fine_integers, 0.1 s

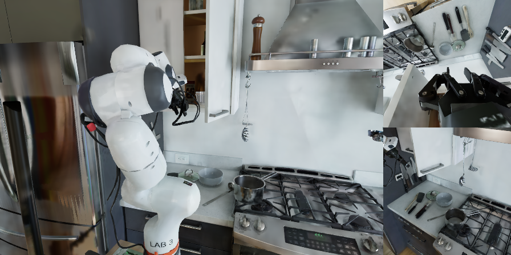R 496 146 533, 55 -9 -83, 21 98 3, 50. Camera -510 -303 713, 91 35 -23, 36 -93 0
49630,14619,53323,2855,25294,-421,5047

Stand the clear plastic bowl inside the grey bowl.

59272,14091,59682,3241,24357,-108,5021
